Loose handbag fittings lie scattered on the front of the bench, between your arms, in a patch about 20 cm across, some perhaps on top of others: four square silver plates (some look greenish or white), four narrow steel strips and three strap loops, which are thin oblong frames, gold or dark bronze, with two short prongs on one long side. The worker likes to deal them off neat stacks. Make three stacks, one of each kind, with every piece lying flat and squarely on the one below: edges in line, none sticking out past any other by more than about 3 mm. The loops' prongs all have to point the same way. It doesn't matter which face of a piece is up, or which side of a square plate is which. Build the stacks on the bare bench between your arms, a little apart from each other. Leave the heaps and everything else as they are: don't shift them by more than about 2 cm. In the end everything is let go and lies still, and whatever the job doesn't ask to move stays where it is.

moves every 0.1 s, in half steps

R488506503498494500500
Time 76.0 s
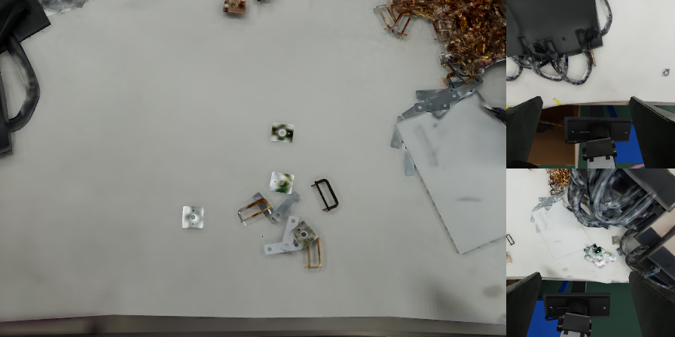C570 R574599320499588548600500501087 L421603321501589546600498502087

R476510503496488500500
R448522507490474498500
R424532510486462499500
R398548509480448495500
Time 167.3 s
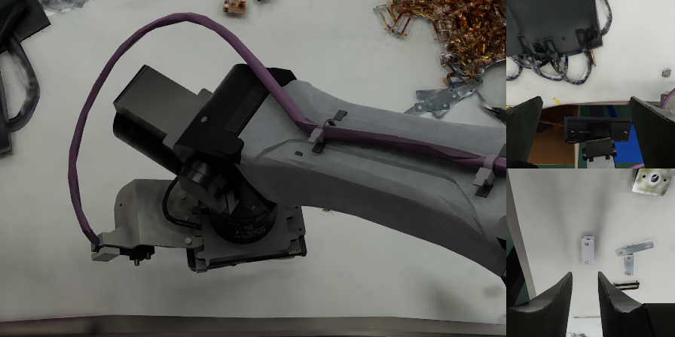C570 R501670294497600492483507598025 L421603321501589546600498503087

R496460548508482506500
R497466556510480504500
R497474558512480501500
R501482558514480495500
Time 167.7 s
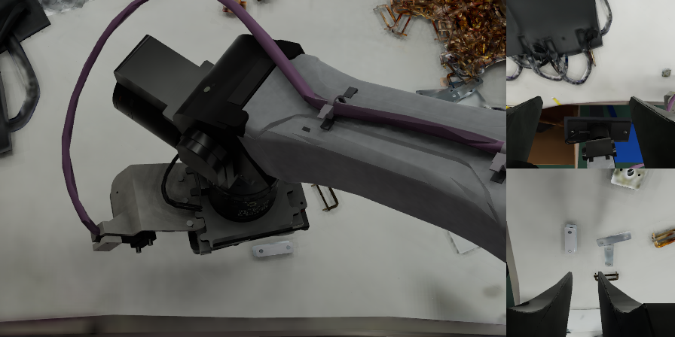C570 R500667299496600495474504596025 L421603321501589546600498503087

R512498547510484490500
R518506539507486488500
R520516531506492490500
R515522525506494492500
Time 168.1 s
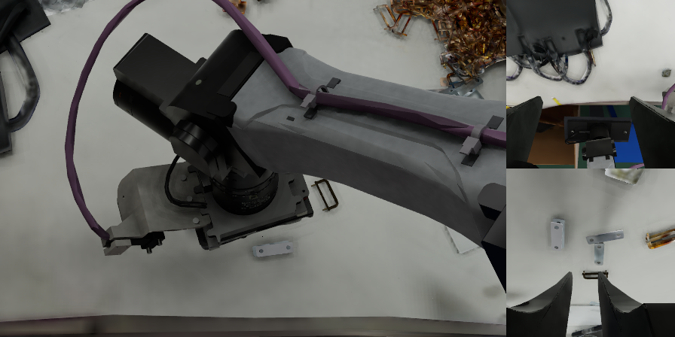C570 R502669302502600496468504595025 L421603321501589546600498503087

R507524526506498498500
R499526526508500502500
R503516522
R511506515
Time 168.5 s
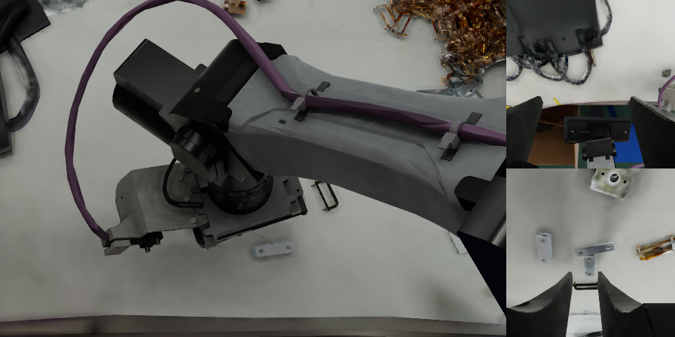C570 R501673304500600499467501594025 L421603321501589546600498503087

R513502513
R513502513
R511502514
R511502514
R509500512
R506500508
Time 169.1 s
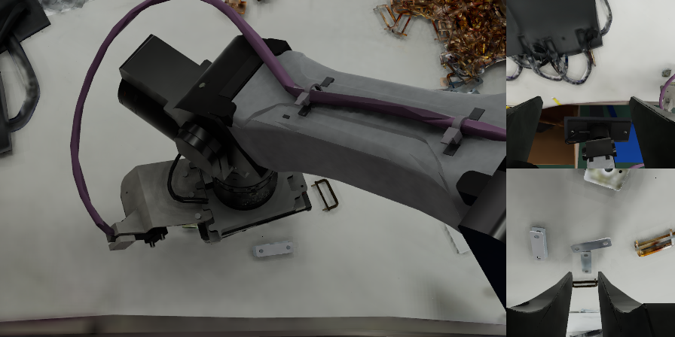C570 R502673305501600500467501595025 L421603321501589546600498503087

R502502504
hold
hold
hold
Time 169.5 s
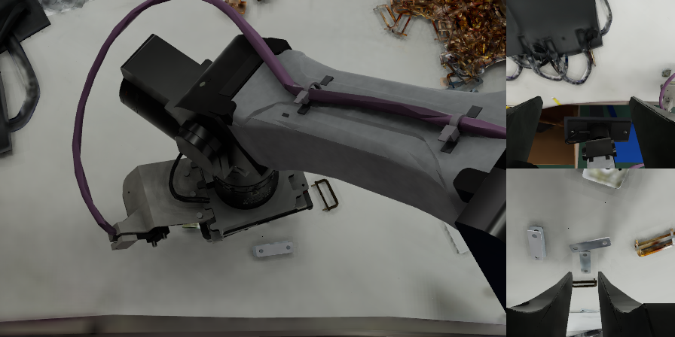C570 R502673306502600500467501594025 L421603321501589546600498503087

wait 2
R502504498498500500500
R506510496498500498500
R504516496
R504518496
R500516496
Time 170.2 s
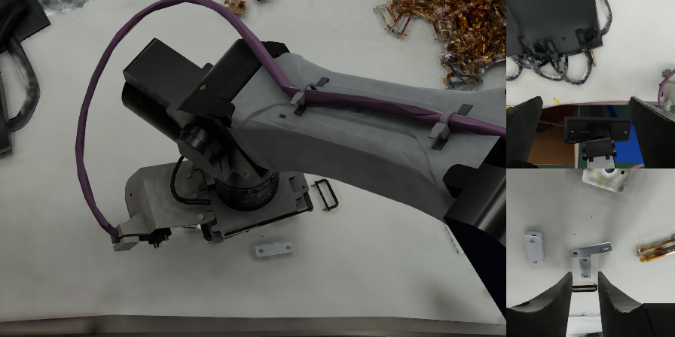C570 R503675306502600499467501594025 L421603321501589546600498503087

R500512498
R498510498500500500500
R498508498
R500506498
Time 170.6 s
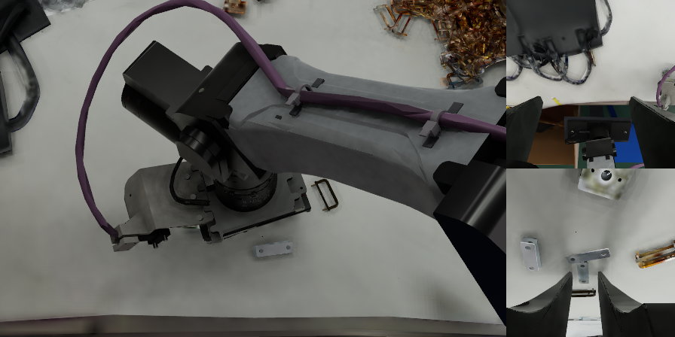C570 R502676306502600500467501594025 L421603321501589546600498503087

R502504496
R502504496
R502504496
R502502496
R502504496
R502504496
R502504496
R502504496500500500475
R502504496500500500475
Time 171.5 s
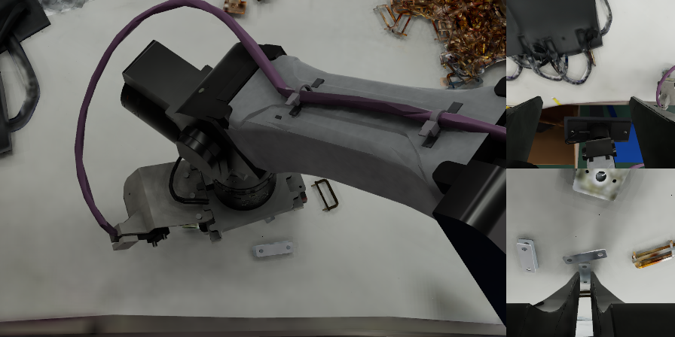C570 R502676307502600501467500594010 L421603321501589546600498503087

R504504494498500500491
R504504492498500500492
R504504492498500500492
R504504492498500500492
R496490498498500502492
R490480504500500506492
R488462507502500506492
R484444509502500508492
R478428495504504510492
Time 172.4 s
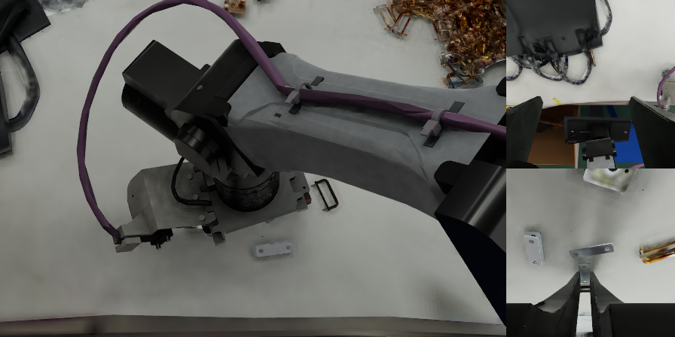C570 R503675306504600499467503594010 L421603321501589546600498503087

R467416484507510514492
R466420458507518514492
R461428440507526516492
R465452436505526512492
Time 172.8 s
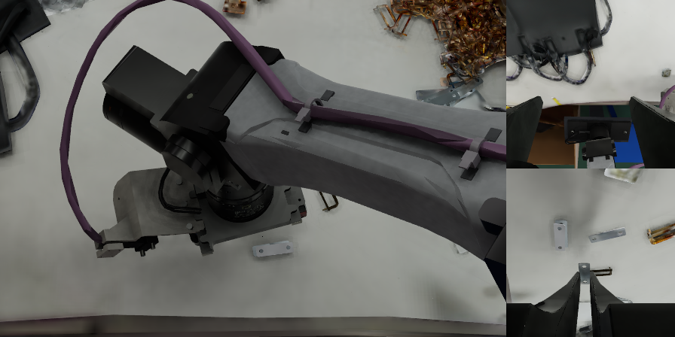C570 R501668300503600500474501596010 L421603321501589546600498503087

R477474443502526508492
R490502460498520502492
R497520472498514500492
R489524486500508504492
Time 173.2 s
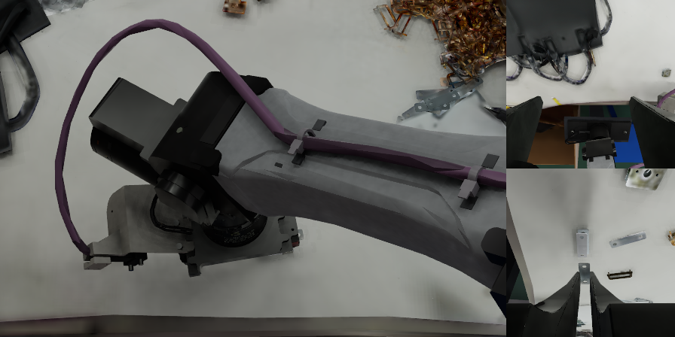C570 R501669295503600500483501598010 L421603321501589546600498503087

R482530493500504504492
R484520491
R489510488
R489500488
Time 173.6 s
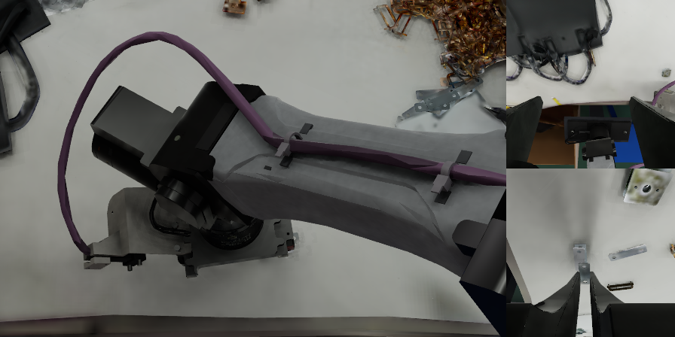C570 R500672295503600500484501599010 L421603321501589546600498503087

R488498491
R488498491
R488498491
R490498492
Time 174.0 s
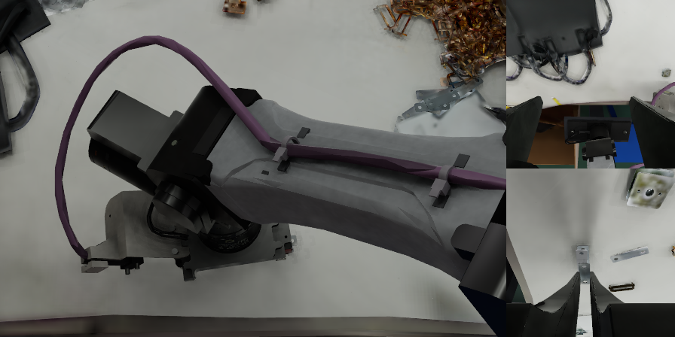C570 R499672294503600500483501599010 L421603321501589546600498503087

R492498496
R494498498
R496498498
R496498500
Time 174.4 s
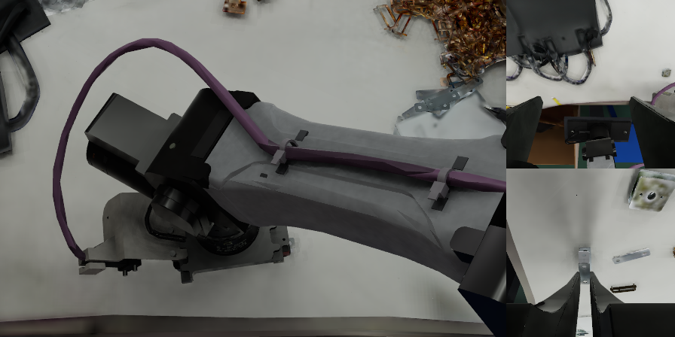C570 R499672294503600499484501599010 L421603321501589546600498503087

R496498500
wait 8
R500502500
R502506498
R502510498
R506512496
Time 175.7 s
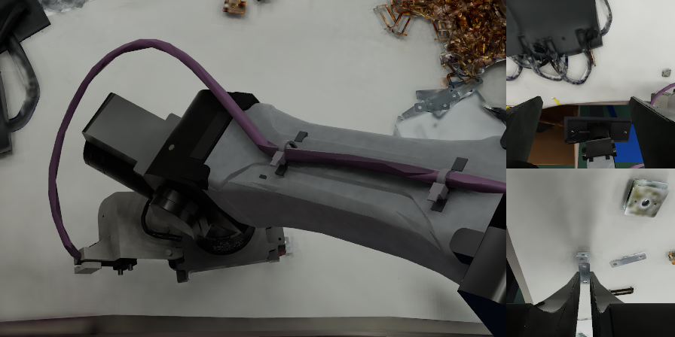C570 R498673294501600500484500599010 L421603321501589546600498503087

R506514496
R508516496498502496492
R508514496
R510510496
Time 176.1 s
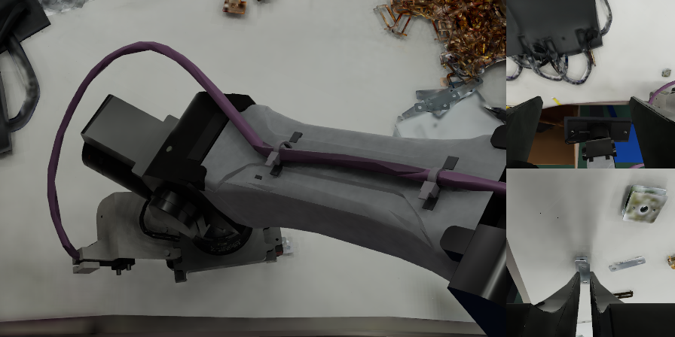C570 R497674295500600500484500599010 L421603321501589546600498503087

R510508496
R510508496
R510508496
R510508496
R510506496
R508506498
R506504498
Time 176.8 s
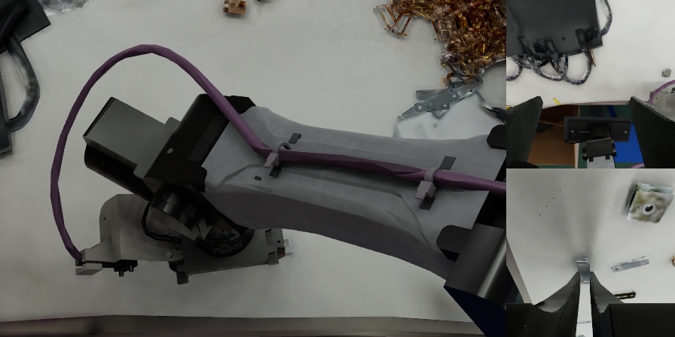C570 R498674294501600500484500599010 L421603321501589546600498503087

R504502500
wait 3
R502500502
R506502504
R504502504
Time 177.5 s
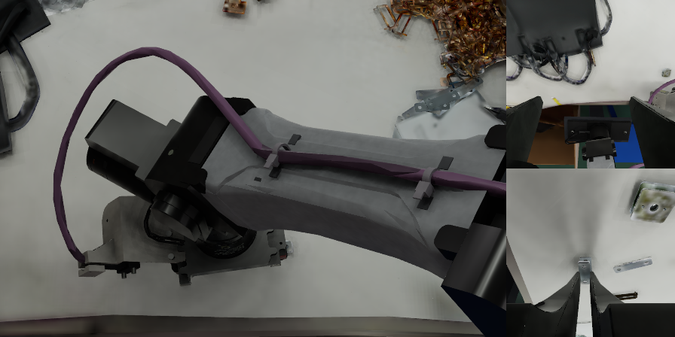C570 R498675294502600500484501599010 L421603321501589546600498503087

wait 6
R498498502500502502492
R498496504
R498496504
R498496504
R498496504
R498496504
R498496504
R498496504
R498496504
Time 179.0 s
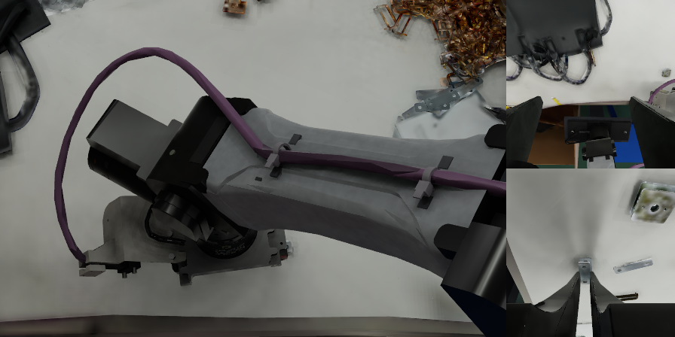C570 R498675294502600499485501599010 L421603321501589546600498503087

R498496502
R498496502
R498496502
R498496502
R498496502
R498498500
R498498500
R498498500
R498498500
R498498500
R498498500
R498498500
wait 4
R498498500500500500517
R500498500500500500517
R500500500500500500513
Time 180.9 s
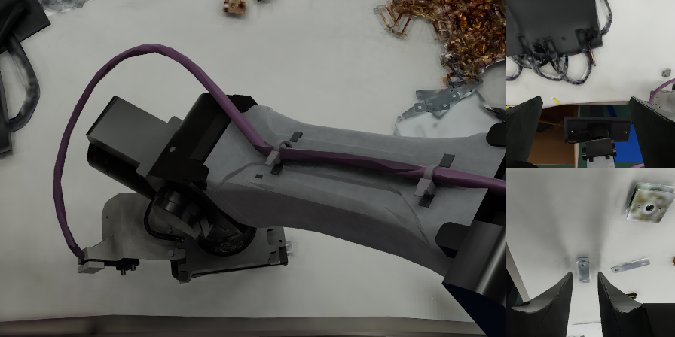C570 R498675294501600500485501599025 L421603321501589546600498503087

hold
R498492502500500502500
R494482504502500504500
R490468506502500506500
R490454506504500506500
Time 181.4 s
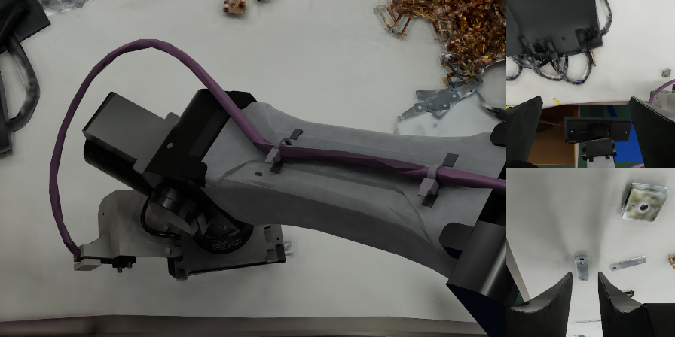C570 R497674295501600500485500599025 L421603321501589546600498503087

R492450510502514506500
R495454514502526504500
R497468524500558502500
R501480530498582500500
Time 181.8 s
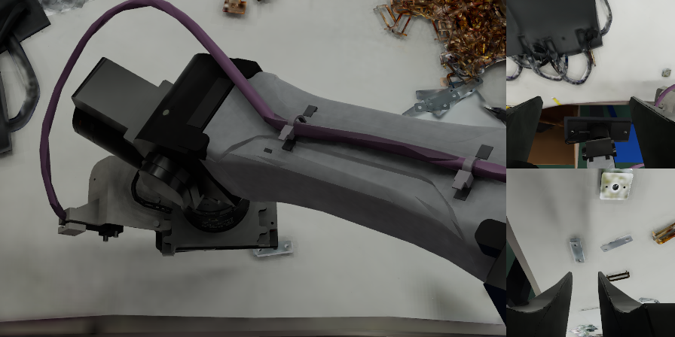C570 R496665297498600501501499600025 L421603321501589546600498503087

R500492538496606500500
R502508538494620496500
R502518532492622494500
R501518528492618494500
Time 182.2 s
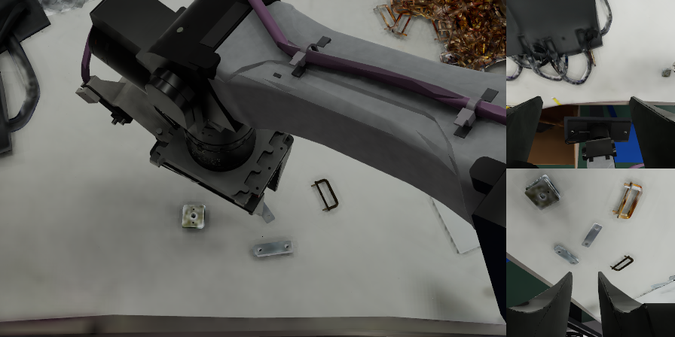C570 R496664305498600501554501584025 L421603321501589546600498503087

R505524518492596492500
R508530508492576490500
R510544498492548490500
R510552494494528490500
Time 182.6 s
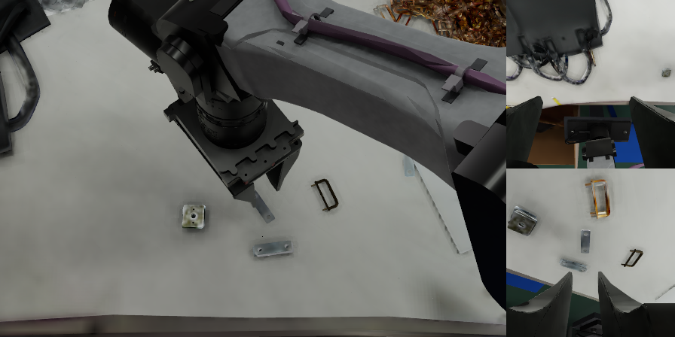C570 R497666307499600499580501560025 L421603321501589546600498503087

R504552498496514494500
R502556502498508496500
R508548498498506494500
R516538491496504492500
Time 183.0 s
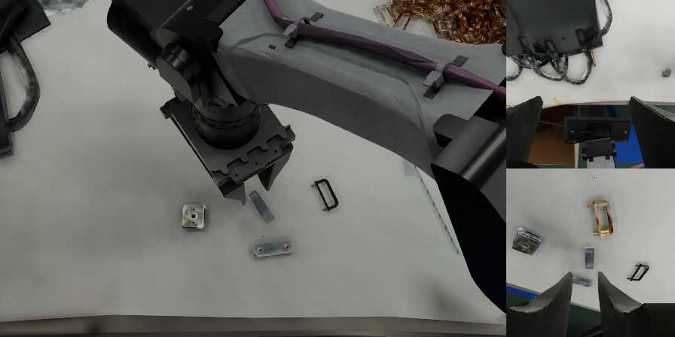C570 R494669308497600501582502557025 L421603321501589546600498503087

R517532489494504492500
R518530491494502492500
R516528491494502492500
R518528491496502492500
